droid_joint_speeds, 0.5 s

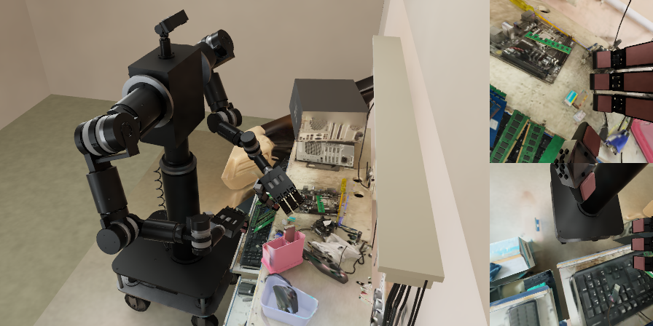R joints 113 -73 -99 -75 -86 -85 105, 296 -240 22, -77 51 -38, 63 52 -58, 100, tips -32 88 165, 24 193 213, 20 219 189, 21 238 158. L joints 57 113 111 50 119 16 97, 537 -53 77, -5 -66 -75, -100 2 5, 36, tips -20 -99 155, -30 -135 152, -38 -154 127, -37 -173 101. Camera 864 -1477 1323, -28 78 -56, 94 34 0

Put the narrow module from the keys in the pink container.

[0.00, 0.00, 0.00, 0.00, 0.00, 0.00, 0.00, 0.15, 0.000, 0.000, 0.000, 0.000, 0.000, 0.000, 0.000, 0.000, 0.000, 0.000, 0.000, 0.000, 0.11, 0.04, -0.11, 0.12, 0.23, 0.08, -0.07, 0.71, 0.000, 0.000, 0.000, 0.000, 0.000, 0.000, 0.000, 0.000, 0.000, 0.000, 0.000, 0.000]
